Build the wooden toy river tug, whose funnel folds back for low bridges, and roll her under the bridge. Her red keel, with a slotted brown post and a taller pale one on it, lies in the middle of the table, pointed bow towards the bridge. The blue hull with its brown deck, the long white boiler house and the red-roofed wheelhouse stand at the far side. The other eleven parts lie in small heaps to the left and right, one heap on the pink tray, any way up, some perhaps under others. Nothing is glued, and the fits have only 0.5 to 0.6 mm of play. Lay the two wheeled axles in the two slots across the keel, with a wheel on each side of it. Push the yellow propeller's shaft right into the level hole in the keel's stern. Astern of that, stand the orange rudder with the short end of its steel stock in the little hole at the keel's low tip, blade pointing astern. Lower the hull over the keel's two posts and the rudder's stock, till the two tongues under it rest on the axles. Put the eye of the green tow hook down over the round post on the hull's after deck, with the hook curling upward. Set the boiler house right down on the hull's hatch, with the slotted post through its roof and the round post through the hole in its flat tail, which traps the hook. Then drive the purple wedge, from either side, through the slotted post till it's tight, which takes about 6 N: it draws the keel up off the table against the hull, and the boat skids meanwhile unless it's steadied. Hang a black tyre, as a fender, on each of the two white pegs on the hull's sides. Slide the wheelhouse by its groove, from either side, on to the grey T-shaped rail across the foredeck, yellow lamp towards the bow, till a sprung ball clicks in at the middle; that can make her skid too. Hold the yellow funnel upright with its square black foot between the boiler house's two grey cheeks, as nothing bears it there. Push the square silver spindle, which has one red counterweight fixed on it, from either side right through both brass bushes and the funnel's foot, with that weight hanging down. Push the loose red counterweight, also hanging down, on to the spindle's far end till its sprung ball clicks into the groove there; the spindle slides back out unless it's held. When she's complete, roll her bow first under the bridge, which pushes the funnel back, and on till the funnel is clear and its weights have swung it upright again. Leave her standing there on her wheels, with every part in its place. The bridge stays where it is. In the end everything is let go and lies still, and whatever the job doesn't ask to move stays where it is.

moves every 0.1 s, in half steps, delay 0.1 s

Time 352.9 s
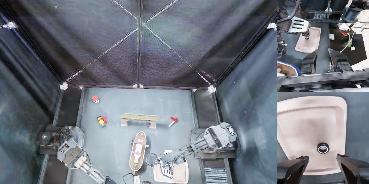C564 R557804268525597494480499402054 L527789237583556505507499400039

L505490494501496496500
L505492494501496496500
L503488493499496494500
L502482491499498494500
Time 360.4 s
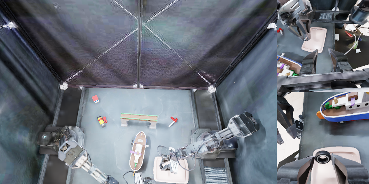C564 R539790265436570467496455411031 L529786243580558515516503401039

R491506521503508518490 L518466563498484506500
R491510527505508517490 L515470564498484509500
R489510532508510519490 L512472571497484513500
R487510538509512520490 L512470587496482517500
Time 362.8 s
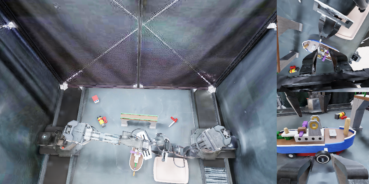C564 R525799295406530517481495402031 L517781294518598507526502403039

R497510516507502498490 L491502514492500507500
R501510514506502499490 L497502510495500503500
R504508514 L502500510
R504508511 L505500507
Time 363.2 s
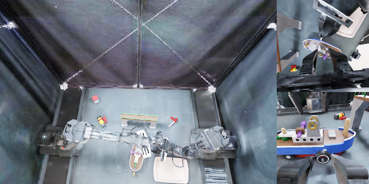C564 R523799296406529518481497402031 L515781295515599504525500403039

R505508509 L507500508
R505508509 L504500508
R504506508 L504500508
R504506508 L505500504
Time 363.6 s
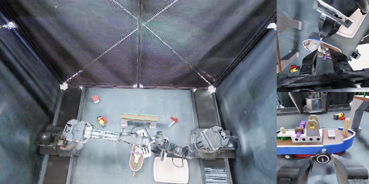C564 R523800296406529518480497402031 L516781296516599503525499403039

R503504505
R503502503
R504502501
R504502501
R504502501
R503502500499500494490
R503502500499500492490
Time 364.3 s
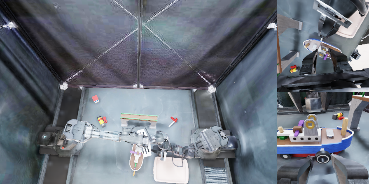C564 R524800297406530519480498402031 L516781296516599503525499403039

R501498498496500489490
R500498500496502489490
R497496500497502495490
R496496499
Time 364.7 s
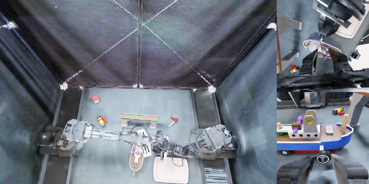C564 R525801297409536519479499402031 L516781296516599503525499403039

R493492497
R491492498
R487492500
R484494500
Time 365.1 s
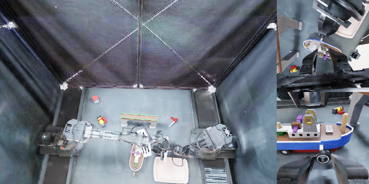C564 R525801297409537519479499402031 L516781296516599503525499403039

R484496500
R483496499
R483498499
R482500501
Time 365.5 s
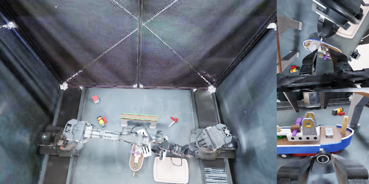C564 R523800298409536519479498402031 L516781296516599503525499403039

R479500501
R479502501
R484502500
R490502500
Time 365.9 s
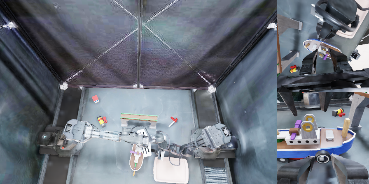C564 R520800299409536519479498402031 L516781296516599503525499403039

R494504498
R494508498
R495510496
R495508496
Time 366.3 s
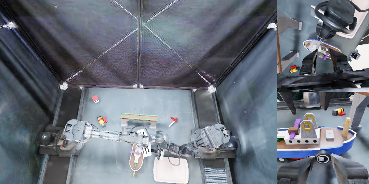C564 R520801299409537519479499402031 L516781296516599503525499403039

R495504496
R497504497
R497502497
R497502497
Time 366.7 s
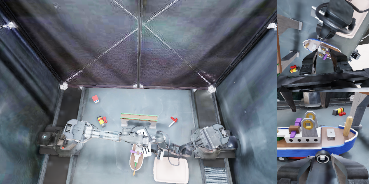C564 R519802299409536519479499402031 L516781296516599503525499403039

R497502497
R497502497
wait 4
R498500499500500500514
R498500499501500498509
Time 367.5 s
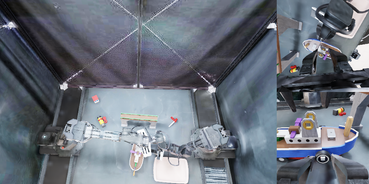C564 R519802298409536519479498402032 L516781296516599503525499403039

R500502500501500498507
hold
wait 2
R508496499
R515494497
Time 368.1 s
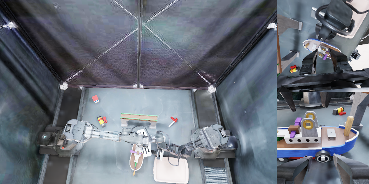C564 R519802299409537519479498402040 L516781296516599503525499403039

R523490493
R530488491
R529490493
R525492495
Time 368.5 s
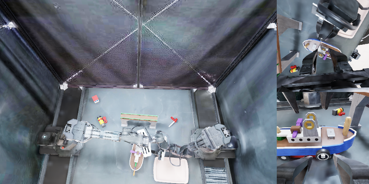C564 R521801298409536520478498402040 L516781296516599503525499403039

R524494496
R524494496
R524494496
R521494496
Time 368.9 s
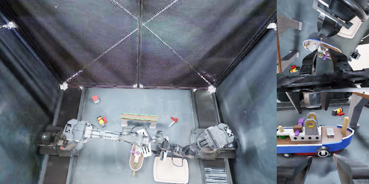C564 R524799297409536520478498402040 L516781296516599503525499403039

R517498498
R513500500
R510500500
R508500499
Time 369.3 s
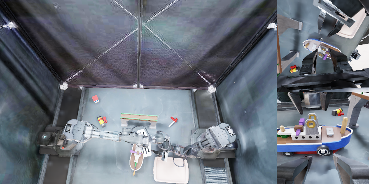C564 R526799297409536520478498402040 L516781296516599503525499403039

R508502499
R507502498
R506502499
R504500501
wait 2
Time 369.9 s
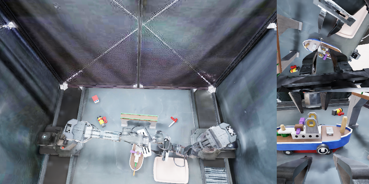C564 R527799297409536519479499402040 L516781296516599503525499403039

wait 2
L482484519502500501500
L465470541504502501500
L462464547
R492478491493496505500 L458456556504502498500
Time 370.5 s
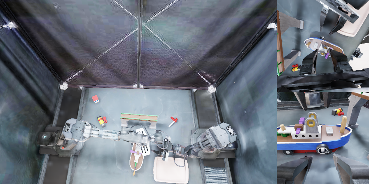C564 R527799297409536519479499402040 L513780299515599504524500403039

R483454483488494508500 L451456558
R480442484484494510500 L448454558504504498500
R475436480481492508500 L444456560
R467430474478490505500 L443460562503502500500
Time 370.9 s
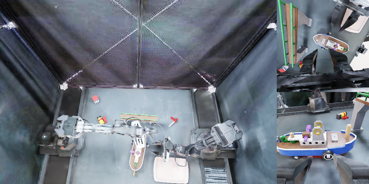C564 R526792293407534513484492402040 L506773308515599505521502402039

R464428471478488505500 L444462560504502501500
R470432470482486501500 L443466562506500499500
R475432474484484497500 L443470562506500499500
R477434474485482496500 L444472560
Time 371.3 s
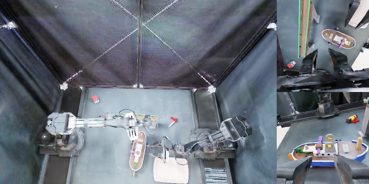C564 R522782288406535500493481402040 L497767319516598508520504402039

R484438482491484492500 L443474562504500501500
R489440488495484491500 L438478563504500501500
R492442491496484489500 L439480559506500502500
R502446501500488487500 L438484561
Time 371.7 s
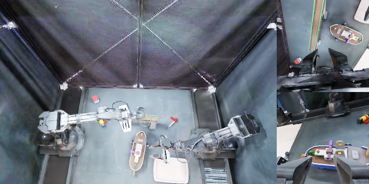C564 R521773284409540488503476403040 L488763330516598510519507402039

R508450509504490488500 L435488558503500505500
R511452512506490487500 L436492557503498505500
R518456519507494485500 L435498555503498505500
R525458530509496482500 L432500556504498508500
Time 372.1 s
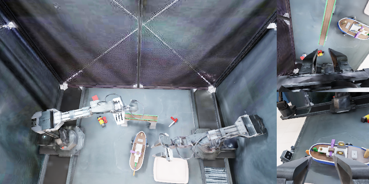C564 R525767285415549482508478403040 L479760340514598513518510402039

R526458534511498483500 L433502554504498508500
R534464540512500482500 L430508552501498508500
R540470545514502480500 L427512549500498510500
R542472547512504479500 L428514545500496510500
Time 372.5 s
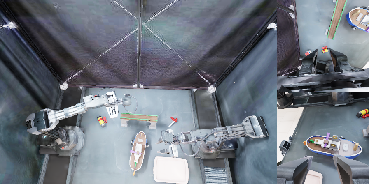C564 R532762290422561484509485402040 L468760350510598515518513402039

R548480549512508479500 L426520541499498514500
R553486548512510479500 L426526538497500516500
R552490547512510479500 L427530533495500516500
R549500542509510479500 L423534528493500518500
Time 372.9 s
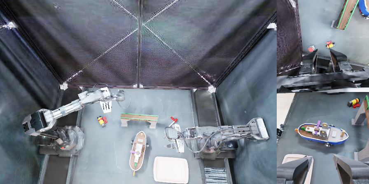C564 R543762297431572491505492400040 L456762358503599515517514402039

R548510536508510478500 L421540524492502519500
R546518532506510479500 L425542519491502518500
R526512521503508487500 L427548511486504520500
R511506512501506493500 L431548503485504521500
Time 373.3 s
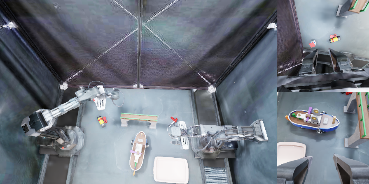C564 R552764303440580498500498400040 L444768363493599511513512402039

R501502506 L439546499486504520500
R497502503 L454540496487504516500
R495502503 L463538495486504514500
R495502503 L467536494487504513500
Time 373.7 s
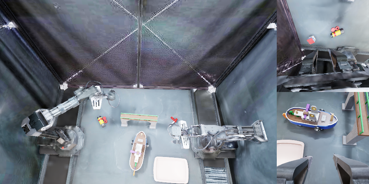C564 R553764304441581500499499400040 L435773364485599506509507401039

R496502502 L471534492487504513500
L475530490490502512500
R496498502 L478528490491502511500
R497494500 L478526490491502508500
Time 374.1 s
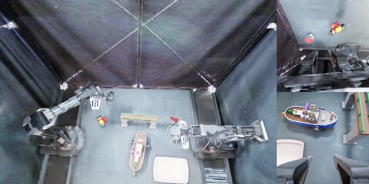C564 R553765304442582500498498400040 L432777364481598502506504400039

R497494500 L478526492491502508500
R497494500 L478526492491500508500
R497496500 L482524493491500508500
L488518493494500508500
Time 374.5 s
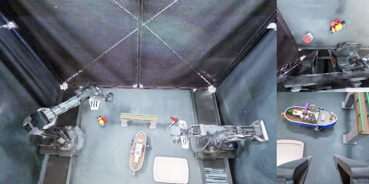C564 R552765304442582500498498400040 L430779363478598500504501400039

L488516493495500506500
L491514492496500505500
L492514491495500503500
L493512492495500503500
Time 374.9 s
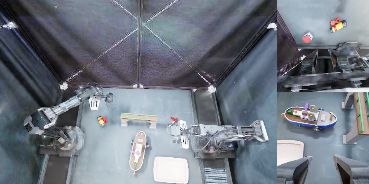C564 R552765304442581500498498400040 L429780363476597499504500400039

L494510495
L495506496
L497504497
hold
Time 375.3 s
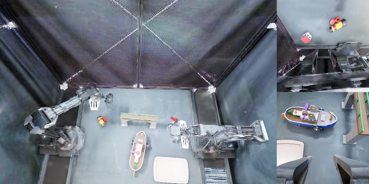C564 R552765304442581500498498400040 L428781363475597498504499400039

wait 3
L503500503504486495500
L506502502505474491500
L509502505506464487500
L509500508507460485500
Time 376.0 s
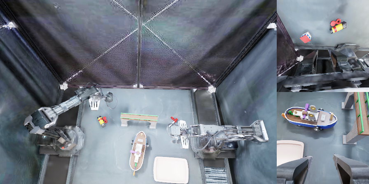C564 R552765304442581500498498400040 L429782363478597496513499401039

L509498508507456485500
L509498508508456483500
L509496508508456483500
L509496508505458484500
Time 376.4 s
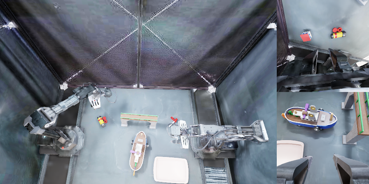C564 R552765304442581500498498400040 L430783364487599495539500408039

L509494508505458484500
L509496508505456484500
L508496506505456484519
L507496508504456485519
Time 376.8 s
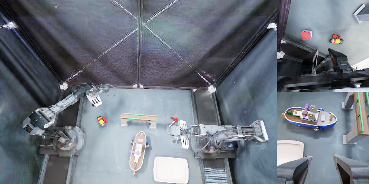C564 R552765304442581500498498400040 L431783365497600494562497421043

L507494511504456485510
L508494509504456485500
L507494511501456486500
L505494509501456486500
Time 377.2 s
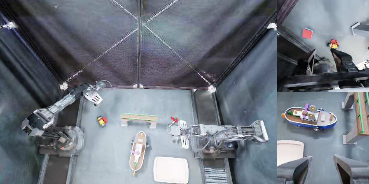C564 R552765304442581500498498400040 L431784366506600495580492441057

L504496511500456487500
L505496509500456487500
L505496509500456487500
L504494511500456487500
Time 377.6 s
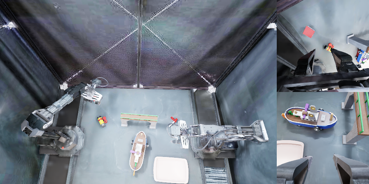C564 R552765304442581500498498400040 L431784367515599496593485465057

L503494513500456487500
L503496513499456486500
L503498513499456486500
L503496513497456487500
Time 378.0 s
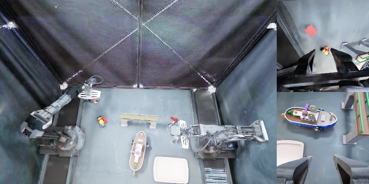C564 R552765304442581500498498400040 L431785369522597498597478492057

L503496513497456487500
L501496511496456489500
L498498512496456489500
L499498514496456489500
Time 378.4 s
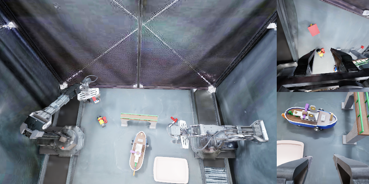C564 R552765304442581500498498400040 L431785370529596501594472520057

L499498514494456488500
L497498513494458488500
L497500513494458488500
L497500513494458488500
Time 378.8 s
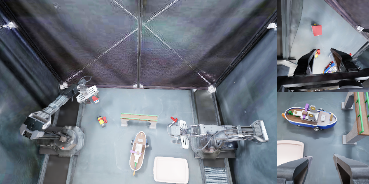C564 R552765304442581500498498400040 L431786372534594505583467545057

L496502512493456489500
L496500515493456489500
L496500515492458488500
L494502513492458488500
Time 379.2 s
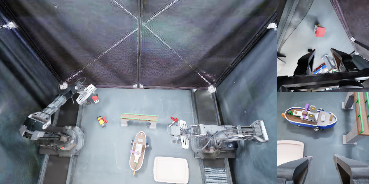C564 R552765304442581500498498400040 L430788374538592509565466568057

L491504514490456490500
L493504512490458490500
L493506512490458490500
L491506514490458490500
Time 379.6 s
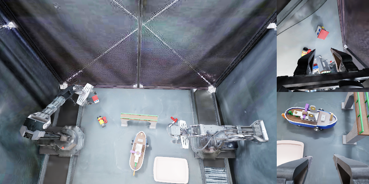C564 R552765304442581500498498400040 L429789376541590513543468585057

L490508512489458488500
L490508512489458488500
L488510511488458490500
L490512510488458490500
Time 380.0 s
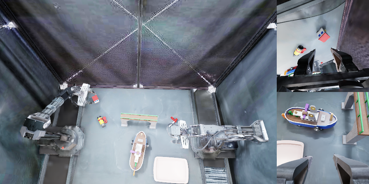C564 R552765304442581500498498400040 L427790377544588517520472594057

L490514510486458489500
L490516510486458489500
L487518510485458490500
L485518509485458490500
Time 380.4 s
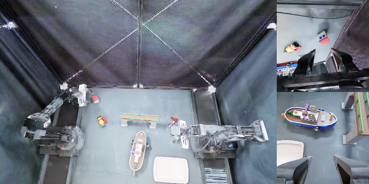C564 R552765304442581500498498400040 L425793379545587522490480598057

L488518506485462490500
L489518504486466491500
L490516502488472493500
L490514502488472493500
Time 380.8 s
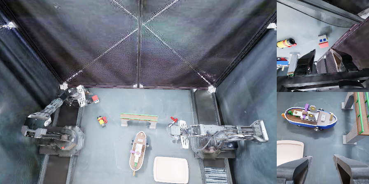C564 R552765304442581500498498400040 L423795380544586524470489595057

L490516502488472493500
L492514504489474494500
L494510501493484497500
L498506499496492499500
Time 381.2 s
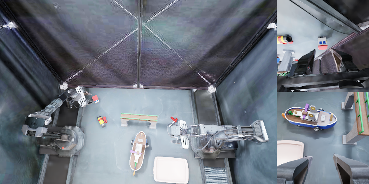C564 R552765304442581500498498400040 L422797381544586526454496589057

L498504499
hold
L500504497
L501502498
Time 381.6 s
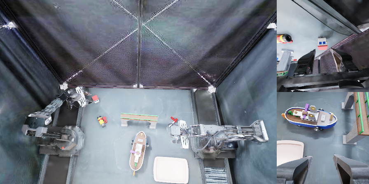C564 R552765304442581500498498400040 L422797381544586526452497588057

hold
hold
hold
hold
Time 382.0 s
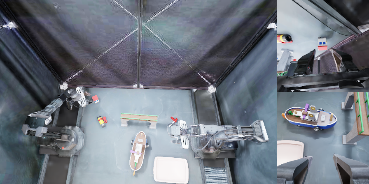C564 R552765304442581500498498400040 L421798381544586526452498587057

L507512501
L513526506
L518532507
L523534506
L520528504
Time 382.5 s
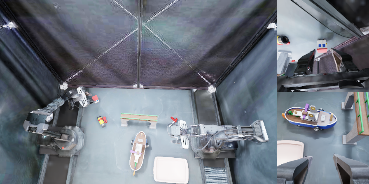C564 R552765304442581500498498400040 L423802383543586526450498587057

L516522503
L510512500
L507504498
L506500499
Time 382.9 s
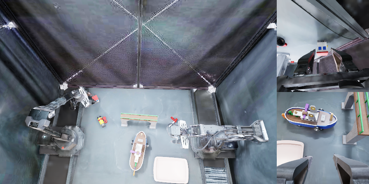C564 R552765304442581500498498400040 L424805384543586526450499587057

L505500497
L507498498501504498460
L505498497501504498460
L504500498500504500460
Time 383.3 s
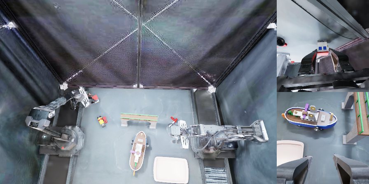C564 R552765304442581500498498400040 L425805384544586526451498587040

L503500497500502500463
L501500498500502500463
L501500498500500500463
L501480498
L500462500
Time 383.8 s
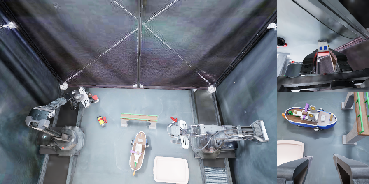C564 R552765304442581500498498400040 L425805383544586526451499587038

L502444504
L500434510
L498452512
L498470512
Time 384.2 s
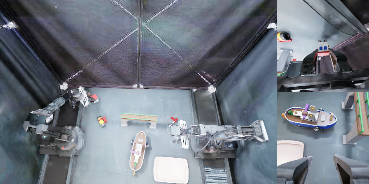C564 R552765304442581500498498400040 L425799382544587524451500587038

L500482513
L500484513
L500486513
L500486513
